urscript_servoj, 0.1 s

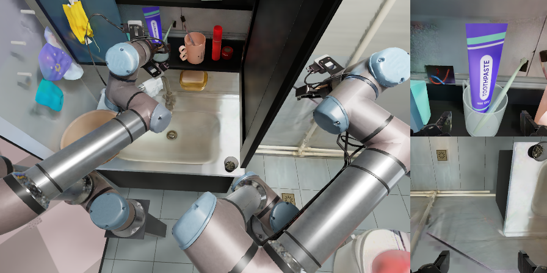R joints 45 -126 110 -93 -70 -40, 375 -367 419, 45 2 -89, 2 100 3, 88. L joints 54 -104 118 -157 -62 157, 577 206 430, 84 -3 -54, 0 -100 5, 88. Camera -97 -14 994, 46 0 -89, 5 -100 2
servoj([0.7828, -2.1906, 1.9268, -1.6301, -1.2291, -0.7024]) # right
rq_move(0) # right
servoj([0.9493, -1.8070, 2.0546, -2.7392, -1.0877, 2.7443]) # left
rq_move(0) # left

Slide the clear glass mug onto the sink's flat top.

servoj([0.9521, -1.7878, 2.0599, -2.7836, -1.0815, 2.8295]) # left
